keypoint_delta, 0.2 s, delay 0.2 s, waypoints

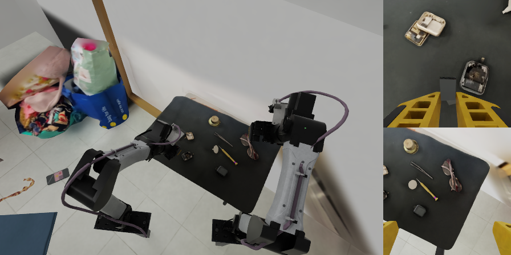R 277 606 351, 4 88 48, 100 1 -10, 94. L -51 864 424, 45 82 35, 70 -8 -71, 13. Camera 930, 2 85 53, 100 -2 0

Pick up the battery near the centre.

R489521487476462530469506516 L485490482543459507563454508
